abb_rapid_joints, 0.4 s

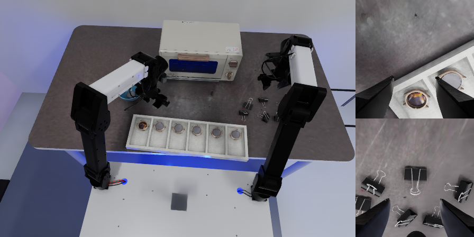R joints -10 127 123 -84 -1 -19, 432 -377 105, 1 0 -100, 17 -99 0, 58. L joints -27 109 91 -71 0 7, 317 138 94, 1 -1 -100, -56 -83 0, 49. Camera -175 11 857, 49 2 -87, 6 -100 2
T_ROB_R: MoveAbsJ [-9.7,126.6,123.3,-83.9,-0.7,-19.5], vmax, fine, tool0;
T_ROB_R: g_MoveTo 58.3;
T_ROB_L: MoveAbsJ [-27.3,108.7,90.6,-71.2,0.5,6.6], vmax, fine, tool0;
T_ROB_L: g_MoveTo 49.0;

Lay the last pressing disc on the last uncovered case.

T_ROB_R: g_MoveTo 58.4;
T_ROB_L: MoveAbsJ [-7.2,122.8,109.8,-76.9,0.3,19.0], vmax, fine, tool0;
T_ROB_L: g_MoveTo 49.7;
